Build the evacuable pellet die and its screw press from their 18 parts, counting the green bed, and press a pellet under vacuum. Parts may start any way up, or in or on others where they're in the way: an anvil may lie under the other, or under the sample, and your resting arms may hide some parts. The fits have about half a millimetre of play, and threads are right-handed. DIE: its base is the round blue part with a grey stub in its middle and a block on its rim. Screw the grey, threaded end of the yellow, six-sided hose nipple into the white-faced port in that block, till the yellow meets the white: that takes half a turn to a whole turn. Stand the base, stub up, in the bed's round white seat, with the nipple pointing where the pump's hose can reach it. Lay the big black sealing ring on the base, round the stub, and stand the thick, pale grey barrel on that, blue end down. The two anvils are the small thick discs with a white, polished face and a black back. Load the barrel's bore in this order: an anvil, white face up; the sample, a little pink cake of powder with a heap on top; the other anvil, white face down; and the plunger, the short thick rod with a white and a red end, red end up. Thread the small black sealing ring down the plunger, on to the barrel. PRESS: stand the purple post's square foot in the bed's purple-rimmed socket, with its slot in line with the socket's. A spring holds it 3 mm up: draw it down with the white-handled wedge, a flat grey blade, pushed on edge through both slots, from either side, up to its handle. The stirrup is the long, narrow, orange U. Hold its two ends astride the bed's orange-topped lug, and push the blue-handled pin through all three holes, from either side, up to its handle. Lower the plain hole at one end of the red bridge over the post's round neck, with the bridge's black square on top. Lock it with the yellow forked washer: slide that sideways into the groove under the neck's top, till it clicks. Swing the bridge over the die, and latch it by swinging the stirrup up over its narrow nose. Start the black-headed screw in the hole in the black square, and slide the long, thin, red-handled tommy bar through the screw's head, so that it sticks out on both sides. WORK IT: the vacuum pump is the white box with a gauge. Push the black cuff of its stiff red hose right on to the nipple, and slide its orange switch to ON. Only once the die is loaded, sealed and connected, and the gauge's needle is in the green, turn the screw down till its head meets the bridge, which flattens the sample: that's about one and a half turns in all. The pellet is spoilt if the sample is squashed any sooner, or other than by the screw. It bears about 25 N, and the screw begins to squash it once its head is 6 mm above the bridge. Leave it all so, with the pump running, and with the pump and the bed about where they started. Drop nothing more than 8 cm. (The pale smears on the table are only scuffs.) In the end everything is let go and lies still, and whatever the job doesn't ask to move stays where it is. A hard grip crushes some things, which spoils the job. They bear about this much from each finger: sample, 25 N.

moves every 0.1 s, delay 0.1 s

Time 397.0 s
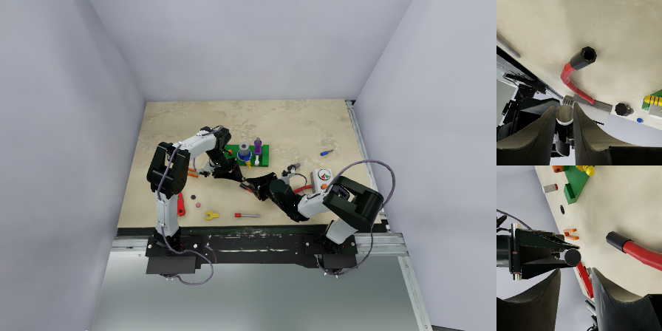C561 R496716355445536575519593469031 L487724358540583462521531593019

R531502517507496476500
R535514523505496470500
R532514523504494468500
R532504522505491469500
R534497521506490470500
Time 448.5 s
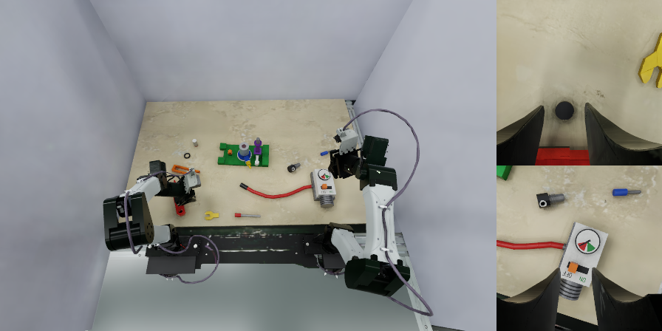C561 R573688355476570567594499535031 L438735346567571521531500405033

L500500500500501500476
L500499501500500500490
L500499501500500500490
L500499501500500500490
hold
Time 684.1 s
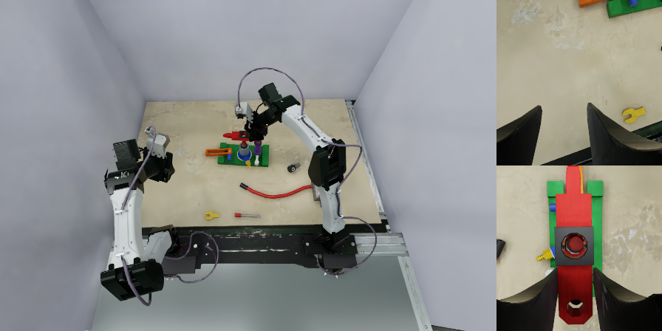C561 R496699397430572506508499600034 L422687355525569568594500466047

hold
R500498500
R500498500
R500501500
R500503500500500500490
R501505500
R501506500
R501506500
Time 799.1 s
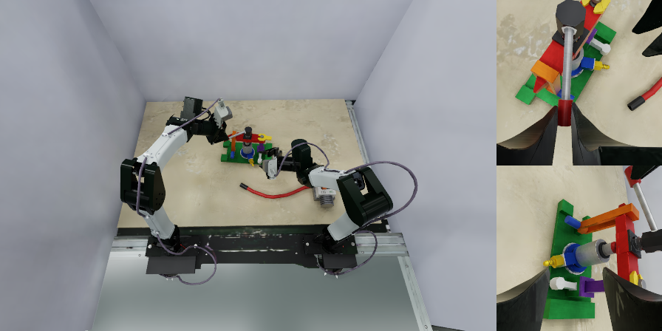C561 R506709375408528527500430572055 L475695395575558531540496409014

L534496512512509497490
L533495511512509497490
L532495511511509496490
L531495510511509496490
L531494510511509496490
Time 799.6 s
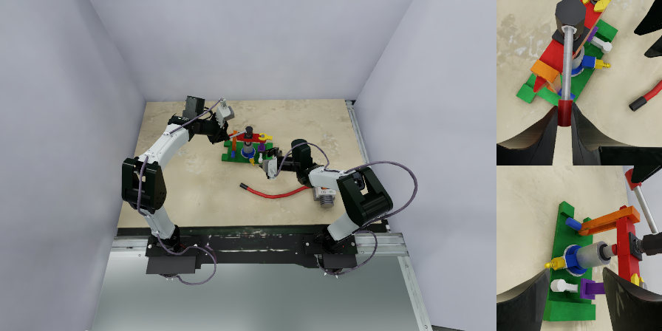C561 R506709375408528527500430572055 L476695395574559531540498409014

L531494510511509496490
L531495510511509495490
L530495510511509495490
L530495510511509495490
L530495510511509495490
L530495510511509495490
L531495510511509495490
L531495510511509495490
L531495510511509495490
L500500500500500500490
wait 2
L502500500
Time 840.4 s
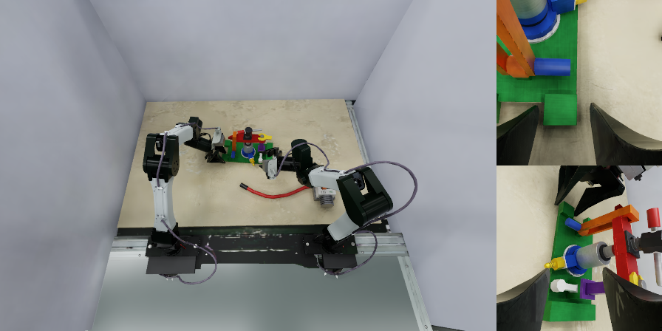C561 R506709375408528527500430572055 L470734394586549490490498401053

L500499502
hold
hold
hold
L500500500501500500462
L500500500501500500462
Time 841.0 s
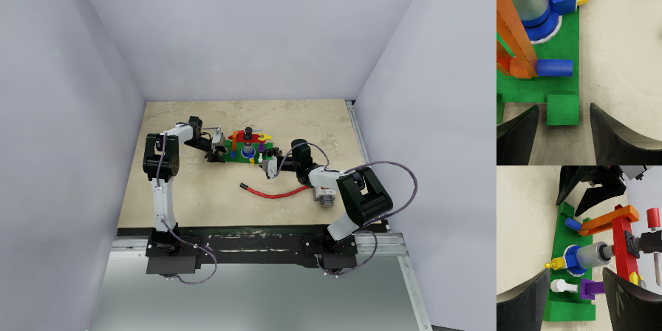C561 R506709375408528527500430572055 L470734394586549490489499401043

L500500500501500500473
L499501499500500500485
L499500499500500500485
L499500499500500500485
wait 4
L498500498
L496500496500499500490
L494500495
L493500493500498500490
L491500492
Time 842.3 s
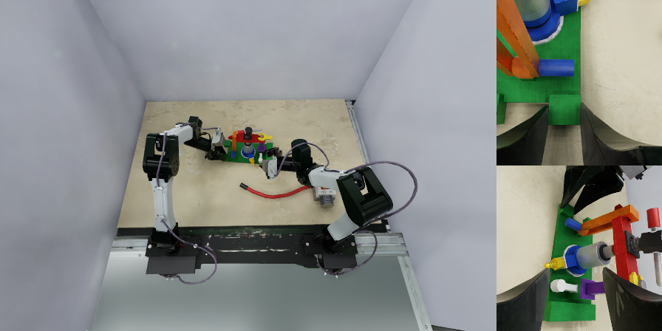C561 R506709375408528527500430572055 L470734394587548491490501401032

L489500490
L490500490499498502490
L492500489498499503490
L492500489498499503490
L492500490497499504490
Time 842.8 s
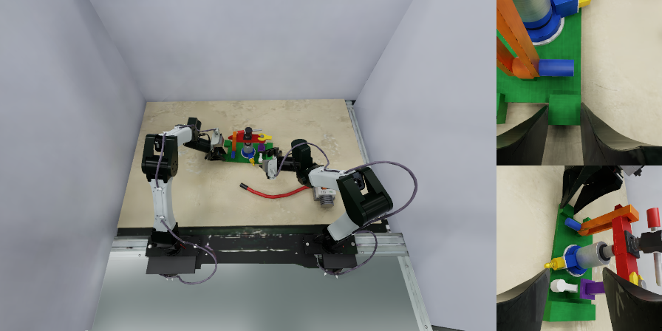C561 R506709375408528527500430572055 L470734394588547493490503401032

L492500490497499504490
L492500489497499504490
L491500490497499504490
L491500490497499504490
L492500490497499504490
L492500489497499504490
L492500489497499504490
L492500490497499504490
L491500490497499504490
L491500490497499504490
L492500490497499504490
L492500490497499504490
L492500490497499504490
L491500489497499504490
L490500489497499504490
L490500489497499504490
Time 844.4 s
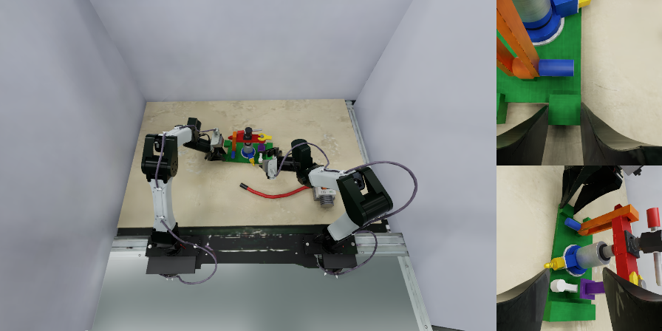C561 R506709375408528527500430572055 L470734394588546493491504400032

L490500490496499504490
L490500490496499504490
L490500490496499504490
L490500490496499504490
L490500490496499504490
L490500490496499504490
L490500490496499504490
L490500490496499504490
L490500490496499504490
L490500490496499504490
L490500490496499504490
L490500490496499504490
L490500490496499504490
L490500490496499504490
L490500490496499504490
L490500490496499504490
L490500489496499504490
L489500489496499504490
L489500489496499504490
L489500489496499504490
L489500489496499504490
L489500489496499504490
L489500489496499504490
L489500489496499504490
L489500489496499504490
L489500489496499504490
L489500489496499504490
L489500489496499504490
L489500489496499504490
L489500489496499504490
L489500489496499504490
L489500489496499504490
L489500489496499504490
L489500489496499504490
L489500489496499504490
L489500489496499504490
L489500489496499504490
L489500489496499504490
L489500489496499504490
L489500489496499504490
L489500489496499504490
L489500489496499504490
L489500489496499504490
L489500489496499504490
L489500489496499504490
L489500489496499504490
L489500489496499504490
L489500489496499504490
L489500489496499504490
L489500489496499504490
L489500489496499504490
L489500489496499504490
L489500489496499504490
L489500489496499504490
L489500489496499504490
L489500489496499504490
L489500489496499504490
L489500489496499504490
L490500489496499504490
L490500489496499504490
L490500489496499504490
L490500489496499504490
L489500489496499504490
L490500489496499504490
L490500489496499504490
L490500489496499504490
L490500489496499504490
L490500489496499504490
L490500489496499504490
L490500489496499504490
L490500489496499504490
L490500489496499504490
L490500489496499504490
L490500489496499504490
L490500489496499504490
L490500489496499504490
L490500489496499504490
L490500489496499504490
L490500489496499504490
L490500489496499504490
L490500489496499504490
L490500489496499504490
L490500489496499504490
L490500489496499504490
L490500489496499504490
L490500489496499504490
L490500489496499504490
L490500489496499504490
L490500489496499504490
L490500489496499504490
L489500489496499504490
L490500489496499504490
L490500489496499504490
L490500489496499504490
L490500489496499504490
L490500489496499504490
L490500489496499504490
L490500489496499504490
L489500489496499504490
L489500489496499504490
L489500489496499504490
L489500489496499504490
L489500489496499504490
L489500489496499504490
L490500489496499504490
L489500489496499504490
L489500489496499504490
L489500489496499504490
L489500489496499504490
L489500489496499504490
L489500489496499504490
L490500489496499504490
L489500489496499504490
L489500489496499504490
L489500489496499504490
L489500489496499504490
L489500489496499504490
L486507486492498506490
L482514482488497508490
L478516478486496509490
L474518474484496510490
L471519471483496511490
L468520469482496511490
L466519467482496512490
L464519467482496512490
L464518466482496512490
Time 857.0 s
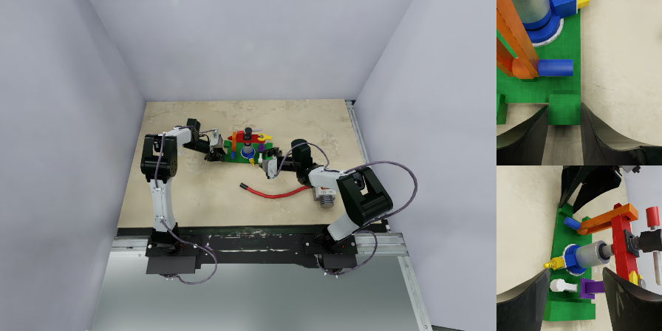C561 R506709375408528527500430572055 L469734393589545493491504401032

L463518466482496513490
L464518467482496514490
L465518469483496514490
L471514475486497512490
L475511480489497510490
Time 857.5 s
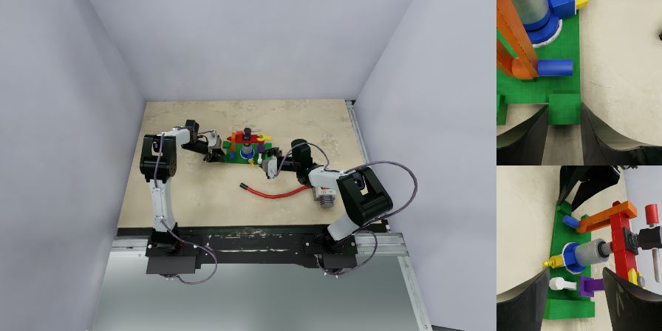C561 R506709375408528527500430572055 L469734393590543493491504401032

L476511481490497510490
L478509483492498509490
L480508486493498508490
L482506488495498507490
L484505489496499506490
L484504490496499506490
L487502493498499505490
L489500495500500504490
L489500495500500504490
L489500495500500504490
L489500495500500504490
L489500495500500504490
L489500495500500504490
L489500495500500504490
L489500495500500504490
L489500495500500504490
L489500495500500504490
L489500495500500504490
L489500495500500504490
L489500495500500504490
L489500495500500504490
L482509488493498507490
L475518482486496510490
L470521477484495512490
L465523473482495514490
L461524470481495515490
L458525467480494515490
L456524466480495515490
L455523466480495515490
L455523466481495516490
L455523466481495517490
L457523467481495517490
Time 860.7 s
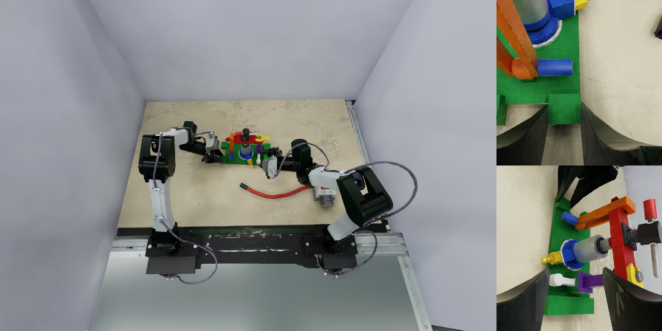C561 R506709375408528527500430572055 L467734391591542493491504400033

L459522469481496517490
L467518476485497514490
L473515481488497512490
L475514482489497511490
L479511485491498509490
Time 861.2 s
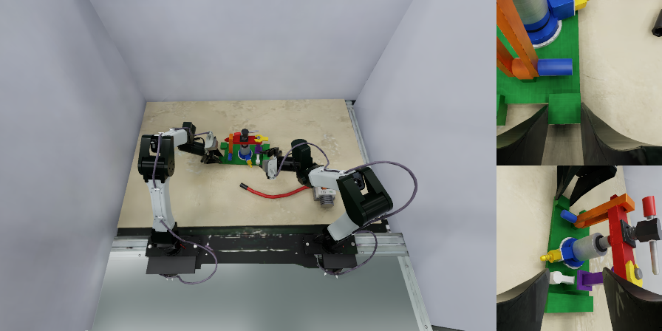C561 R506709375408528527500430572055 L466734391591541493491504401033

L482509487493498508490
L484507489494499507490
L486506491496499507490
L487505492496499506490
L490503495498500504490
L494500497500500503490
L494500497
L493500497
L493500497
L493500497
L493500497
L493500497
L494500497
L494500497
L494500497
L494500497
L494500497
L494500497
L494500497
L496500499500500502524
L499500500500500501524
L502500502500500500522
L505499504
L505499504
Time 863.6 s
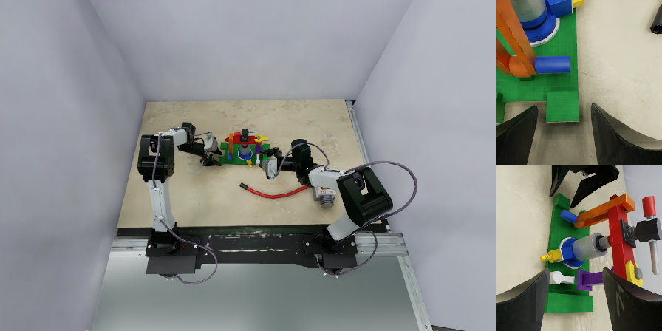C561 R506709375408528527500430572055 L466734391591542493490504401056

L503499505
L503499505
L503499505
L503499505
L503499505
L503499505
L503499505
L502499504
L502499503
L502499503
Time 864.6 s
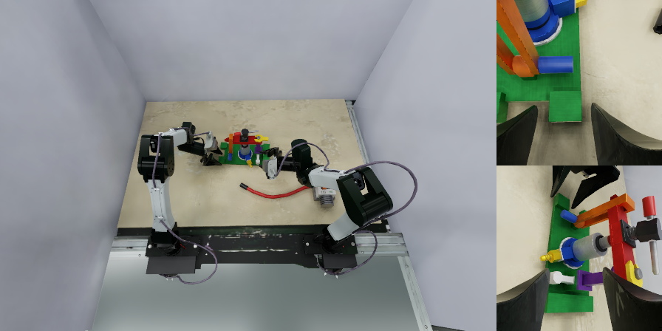C561 R506709375408528527500430572055 L466734391591542494491505401056

L502499502
L502499502
L502499502
L502499502
L502499502
L502499502
L502499502
L502499502
R496503497495503500500 L494490503498497499500
R492506495490506500500 L485480504497494499500
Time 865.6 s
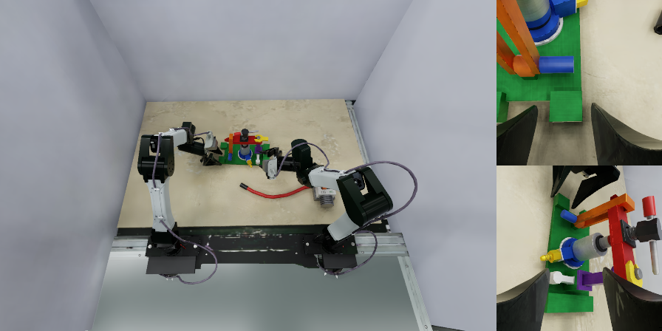C561 R506709375408528527500430572055 L466734391591542494491504400056

R488510492484509501500 L476469503496491500500
R487512490480512501500 L469458502495489501500
R492511493482512501500 L472459502497490501500
R493511494481514502500 L475458495496489505500
R494512494481515502500 L476462489494488508500
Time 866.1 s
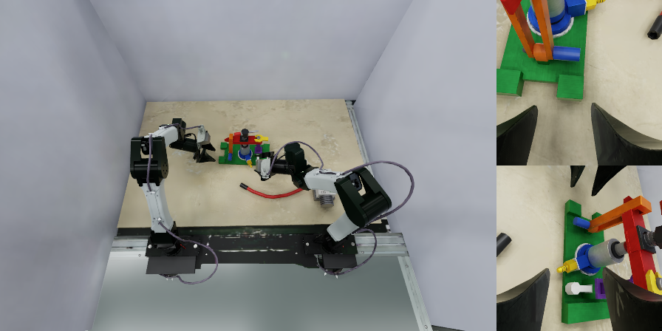C561 R500712372410532529506443582055 L457724393591542503503501400056

R494512493482514502500 L477466485493488510500
R493512491481515502500 L474467480491485512500
R493512490480516503500 L470472477490482513500
R495512491482515502500 L473481477489483512500
R494512489481516503500 L472481476490481512500
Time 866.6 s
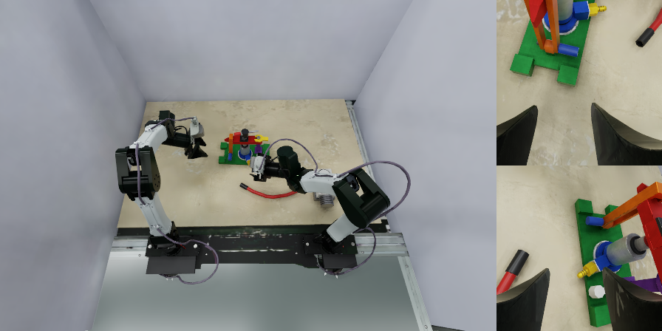C561 R496714368413536534519461590055 L450709388584552515518498402056

R494512488480517503500 L471480476490480512500
R496512490483515503500 L475488478491482510500
R495511488482516504486 L473485477492480509500
R495512487480519504486 L473485474492478509500
R497510490484516504489 L477492479492482508500
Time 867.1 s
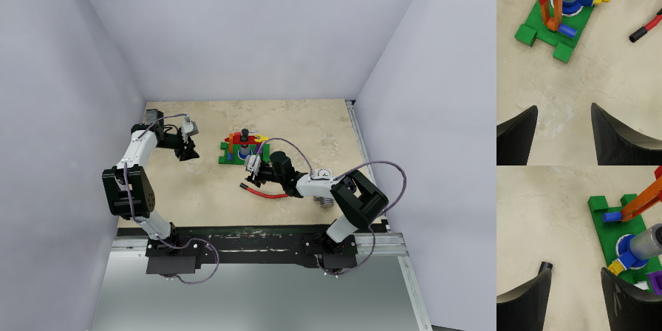C561 R492717363417540539533479592041 L442700380574562527539494408056

R496509490484516504500 L476488478494479508500
R498509491484517505500 L475489476494477507500
R497513491485517504500 L472490470494473507500
R497518490486515504500 L470486470496471507500
R500522495490512502500 L471487471496470506500
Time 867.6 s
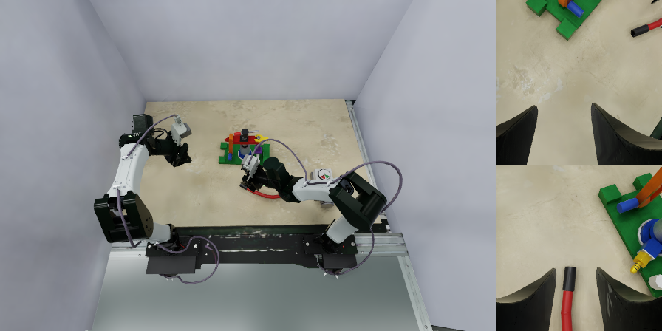C561 R488719358421543543546496589041 L435692371560567543561496421056

R503523500494509501500 L473492472496470505500
R503515503497507501500 L478500480495476504500
R501509504500505502500 L480503482495478503500
R499504504501504503500 L481504485496479502500
R499504504501503502500 L482505487496481502500
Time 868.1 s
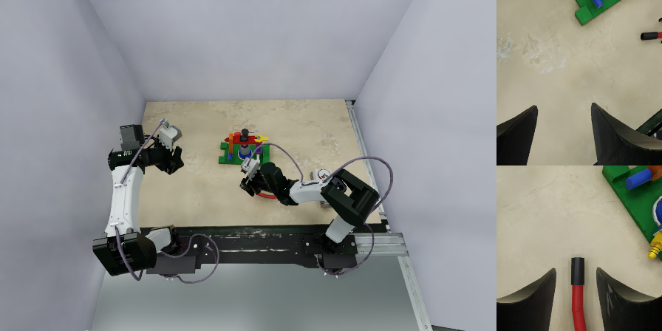C561 R489725357424546545551501586041 L429687362545569557580498440056

R500506502 L483503487498483502500
R501505502 L484502490499485502500
R501504502 L485505492498487502500
R501505502 L487505493498488502500
R501505502 L488505494498488502500
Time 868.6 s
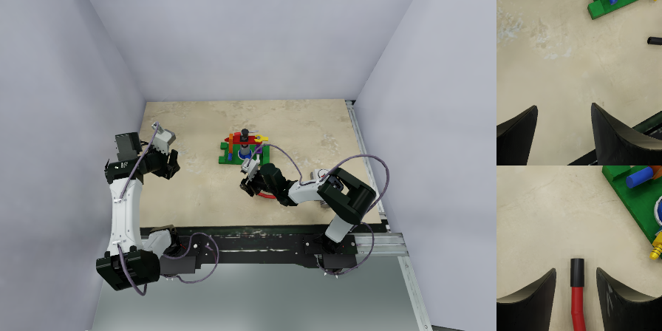C561 R489727357424546545551501586041 L426685358536569563588498452056

R501504502 L489506496498490502500
R501503502 L489506496499491502500
R501502502 L489506497499491502500
R501501502 L489506497499492501500
R501502502 L489505498500492502500
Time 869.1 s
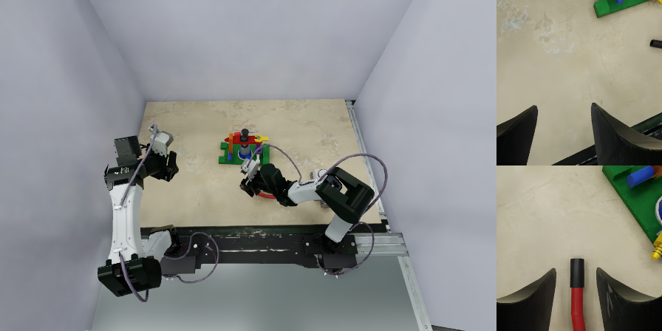C561 R489728357424546545551501586041 L425685355531569565591498459056

R501502502 L489505499500493502500
R501502502 L490506500499494502500
R501502501 L491505501499495502500
R501502502 L491505502499495502500
R501501501 L492505502499496502500
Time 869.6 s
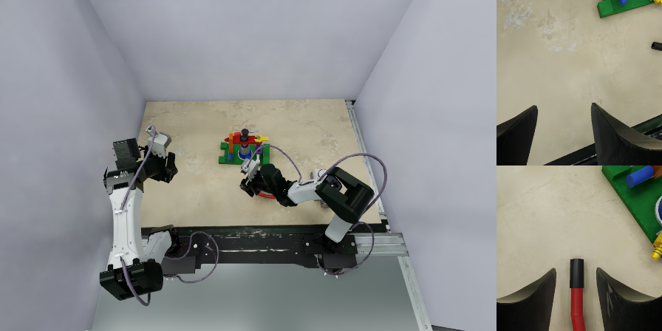C561 R489728357424546545552501586041 L425685354529569567592498462056

L492505502499496502500
L492505502499497502500
L492505502499497502500
L492505503499497503500
L492505503499497503500
L492505503500497503500
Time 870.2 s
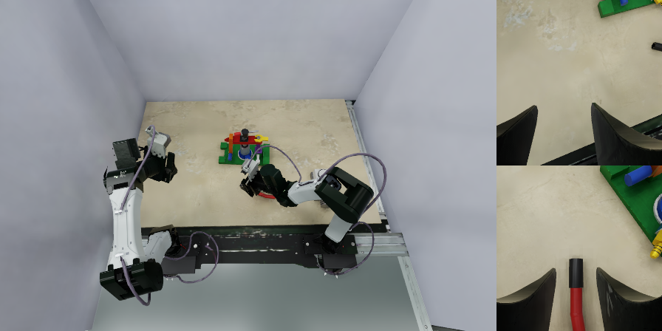C561 R489728357424546546553501585041 L424685354529569567593497463056

L492505503500497502500
L492505503500497502500
L493505503500497502500
L493504503500497502500
L493504503500497502500
R500507500499500499500 L493504503500497502500
R500511500498500498500 L493504503500497503500
R500511500 L493504503500497503500
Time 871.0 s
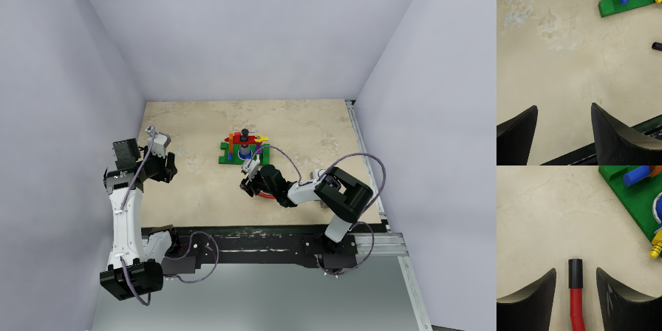C561 R489730358425546547553502585041 L424686354528569566593497463056

R499509500498500498500 L493504503500498502500
R498506501 L493503503
R498504502 L494503503
R497504502500500499500 L495503503
R497502502 L496503503
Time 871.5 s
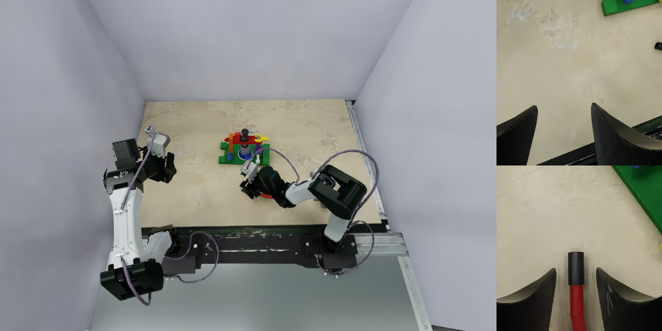C561 R489734357426550545553502584041 L423686354527569567593498464056

R497501502 L496503503
R497501503500500500500 L496502503
R497500503 L496503503
R497499503 L496502503
R497498503 L496502503
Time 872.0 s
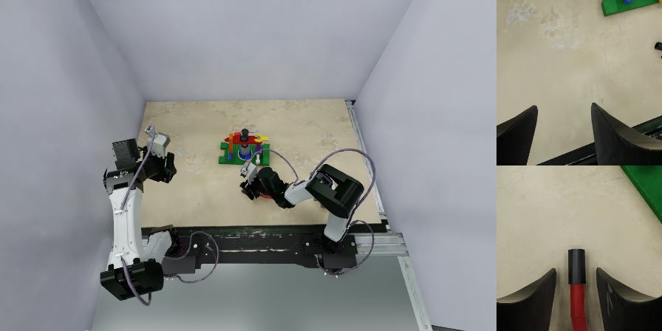C561 R489736357427551545553502584041 L423686354527569567593498464056

R497499503 L496502503
R497498503 L496503503
R498499503 L496503503
R498499503 L496502503
R498499503 L497502503
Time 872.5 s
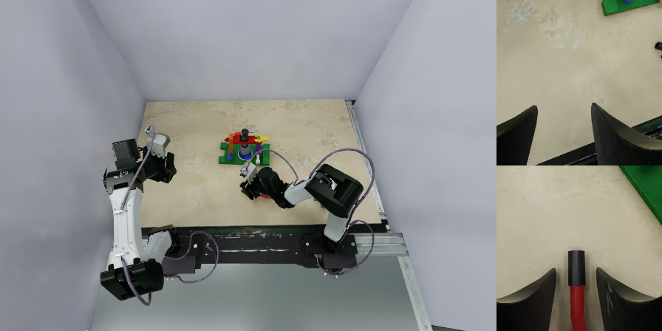C561 R489736357426550545553502584041 L423686354527570566593498464056

R498499502 L497502503
R498498502 L497502504
R498498502 L497502503
R498499502 L496502503
R498499502 L496502504
R498499502 L497502503
R498498502 L497502503
R498499502 L497502504
R498499502 L497502503
R498499502 L497502504
R498499502 L496502504
R498499502 L496502503
R498499502 L496502504
R498499502 L497502503
R499499502 L497502504
L497502503
L497502504
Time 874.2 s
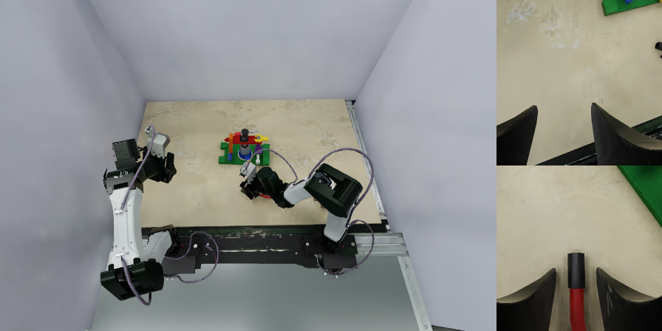C561 R489736357426550545553502584041 L423686354527570566593498464056

L497502503
R500499501500500499466 L497502503
R500499501500500499466 L496502504
R500499500500500500477 L497502503
R500499500500500500490 L497502504
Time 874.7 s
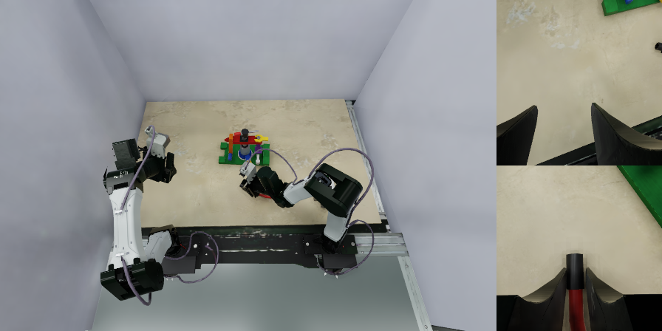C561 R489736357427551545554502584018 L423686354527570566593498464056

R500499500500500500490 L497502503
R501499500500500500490 L496502504
L497502504
L497502503
L497502503
L496502503
L497502504
L497502504
L497502503
L497502504
L497502504
L497502503
L496502503
L496502503
L496502503
R503490504500505500490 L497502503
R506482508500510500490 L497502504
R509478512500515500490 L497502503
R510475516502519500490 L497502504
R511482517502521500490 L497502504
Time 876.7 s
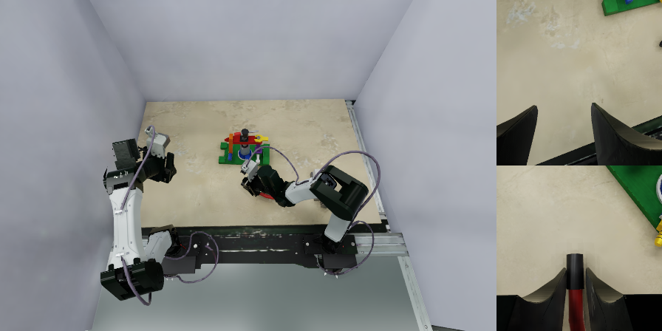C561 R491731359431551551561503579018 L423686354527570566593498464056

R511487516502522499490 L497502504
R512492516502522500490 L496502504
R512493517502523500490 L496502504
R513494518503523501490 L496502503
R513495518503523501490 L497502503
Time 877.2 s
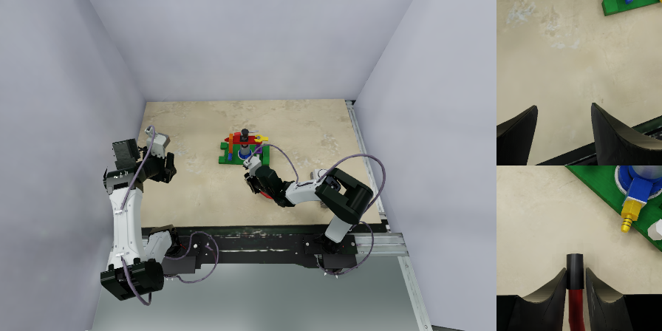C561 R495731363447554565578501563018 L423686354527570566593498464056

R514497517504523502490 L497502504
R514500516503523501490 L497502504
R513502514503521501490 L497502504
R512505512503519501490 L497502503
R508505513503515501490 L496502504
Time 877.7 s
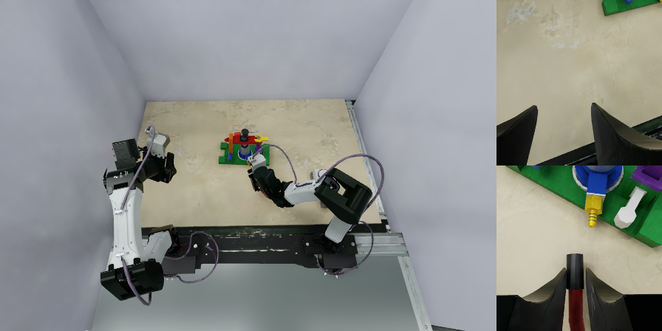C561 R500731367462552576590501544018 L423686354527570566593497464056

R505504513502512500490 L497502503
R502501513503509500490 L497501504
R499499513503507501490 L497501504
R498499514503505501490 L497501504
R497499514502504501490 L497501504
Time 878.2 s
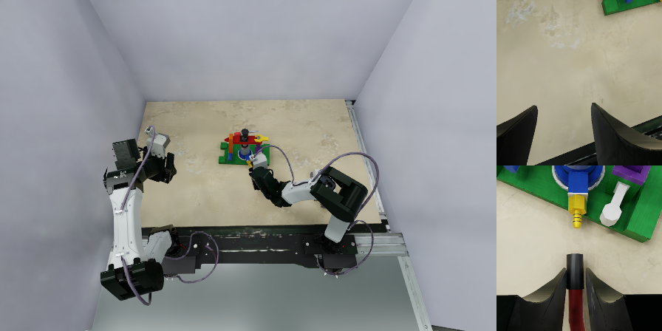C561 R502732369469552579593499537018 L423686354527570566593497464056

R495498513502503502490 L497501504
R494497512502502502490 L497501504
R494497511502502502490 L496501504
R494497510502502502490 L497501503
R494497508502501502490 L497501503
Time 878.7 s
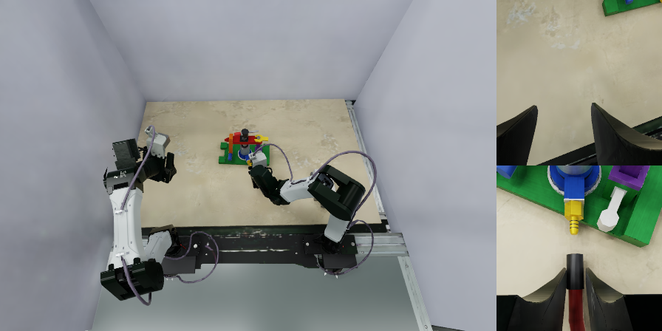C561 R502732371471553580594498535018 L423686354527569567593498464056

R494497507503501503490 L497501503
R494497507503501503490 L497501503
R494497507503501503490 L497501503
R495497507503501503490 L497501502
R494497507503501503490 L497501502
R494497507503501503490 L498501502
R494497507503501503490 L498501502
R494497507503501503490 L498501502
R495497507503501503490 L498501502
R495496506503501503490 L498501502
R495494506503501503490 L498501502
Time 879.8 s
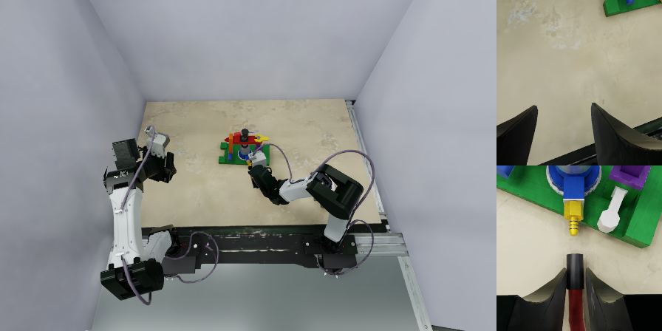C561 R502734371471553580594498535018 L423686355527569567594498465056

R495493505502501502490 L498501501
R495493505503501502490
R495493505503501503490
R497494505502501502490
R497495505502501502490
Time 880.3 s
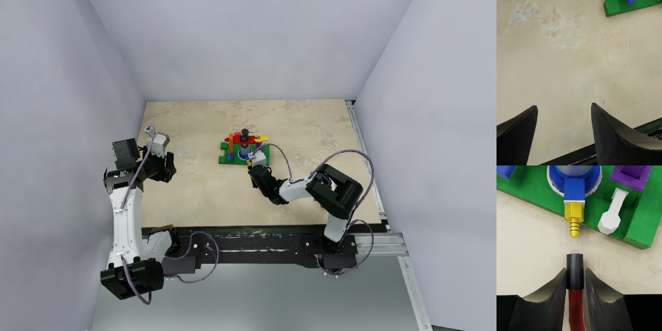C561 R501733372471553580594499535018 L423686355527570567594498465056

R497495505502501502490
R496494505502501502490
R496494505502501502490
R496495504502501502490
R497495504502501502490
R497495504502501502490
R497495505502501502490
R497495504502501502490
R497495504502501502490
R497495504502501502490
R497495504502501502490
R497495504502501502490
R497495504502501502490
R497495504
R497495504
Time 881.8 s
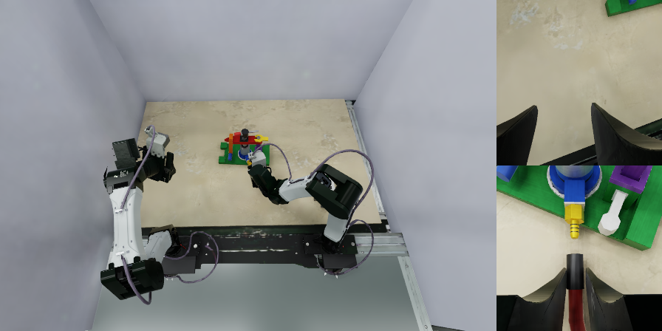C561 R501733372471552580594499535018 L422686355526570567594499465056

R498496503
R499497502
R499498501
R499498501
R498498503
R498498506
R498499507
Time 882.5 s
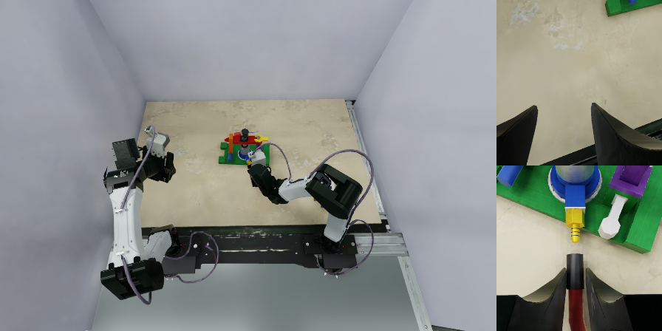C561 R500732373471551581594499534018 L422686355526570567594499465056

R498499507
R498499504
R498500503500500500490
R498500501
R498500501
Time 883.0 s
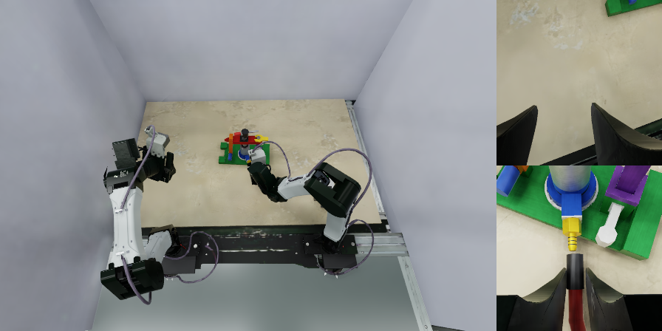C561 R500732375472551582595500533018 L422686355526570567594499465056

hold
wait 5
R499500500500499498490
hold
hold
R502502499
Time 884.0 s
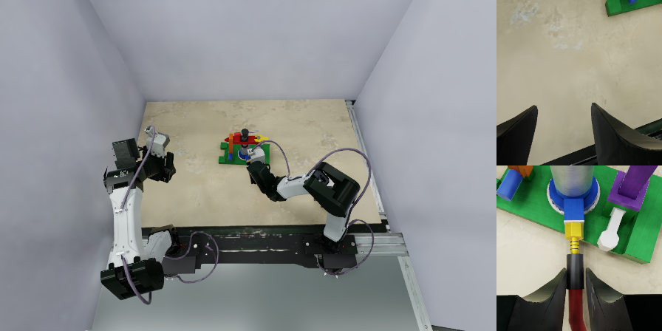C561 R499731376472550582594500533018 L422686355526570567594499465056

R502503499
R502503499
R502503498
R502503498
R502503499
R502502499
R502502499
R502503499
R503503499
R503502499
R502502498
R502502498
R502503498
R502503498
R502502499
R503503499
R503503499
R502502498
R502502498
R502503498
R503503499
R502502499
R502502498
R502502498
R503502499
R502502499
R503503499
R502502498
R502503498
R502503498
R502502499
R502502499
R501502499
R501502500499500497490
R501502499
R501502499
R502502499
